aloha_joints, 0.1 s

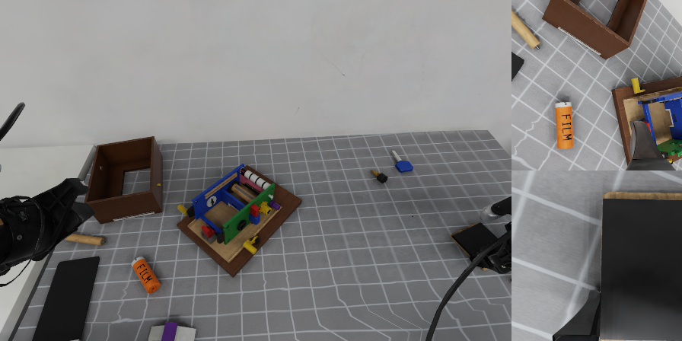R joints -38 109 -45 34 27 -90, 275 -447 13, 24 10 -97, 38 -93 -1, 84. L joints -1 48 -45 -1 53 -44, 224 298 263, 64 -5 -77, 49 -74 46, 23. Camera 11 38 597, 66 2 -75, 0 -100 -3
[-0.011, 0.845, -0.783, -0.025, 0.930, -0.763, 0.23, -0.655, 1.907, -0.793, 0.591, 0.466, -1.571, 0.84]

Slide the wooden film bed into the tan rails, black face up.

[-0.011, 0.845, -0.783, -0.025, 0.930, -0.763, 0.22, -0.651, 1.875, -0.810, 0.545, 0.511, -1.521, 0.43]
